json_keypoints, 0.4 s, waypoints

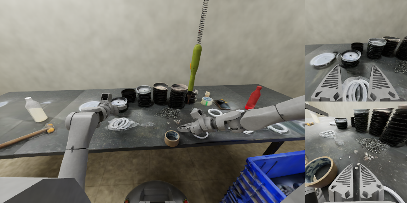R 345 -165 19, 54 54 -65, 71 -71 0, 23. L 436 278 144, 91 0 -42, 0 -100 -1, 119. Base. Camera -232 24 567, 87 0 -50, 0 -100 -1
{"right": {"points": [280.4, -229.9, 95.9, 330.2, -150.0, 18.4, 360.8, -180.7, 18.6]}, "left": {"points": [326.9, 277.6, 194.9, 435.7, 208.9, 143.7, 435.7, 347.4, 145.0]}, "base": [0.0, 0.0, 0.000]}

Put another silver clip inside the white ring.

{"right": {"points": [282.1, -229.8, 95.7, 335.1, -152.9, 18.4, 359.9, -177.8, 18.6]}, "left": {"points": [327.8, 278.0, 195.5, 436.6, 209.2, 144.3, 436.5, 347.8, 145.6]}, "base": [-0.4, -0.1, 0.000]}
